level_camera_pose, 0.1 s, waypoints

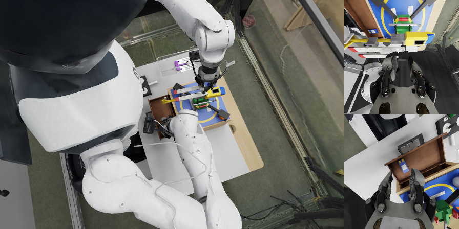R -38 903 186, -38 91 16, 14 -11 98, 47. L 141 729 315, 6 97 -25, 97 0 22, 26. Camera 1072, 0 96 27, 100 0 0
R491726296462591516514489598047 L535682329506597475597500522026

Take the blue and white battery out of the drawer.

R490728297466593514505487599047 L535682329506596474597500523000
